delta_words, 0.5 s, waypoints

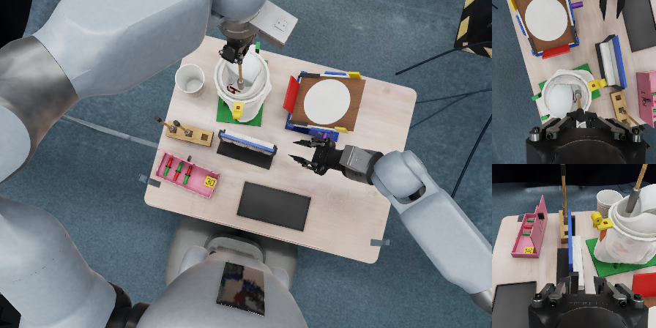R 128 917 81, -63 74 24, 35 -1 94, 34. L -12 717 258, 0 100 1, -50 1 -87, 14. Camera 1138, 0 100 5, 100 0 0

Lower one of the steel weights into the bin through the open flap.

R right 0 tipaway 0 open 1 L left 4 down 106 near 21 tipaway 8 tipright 5 close 14
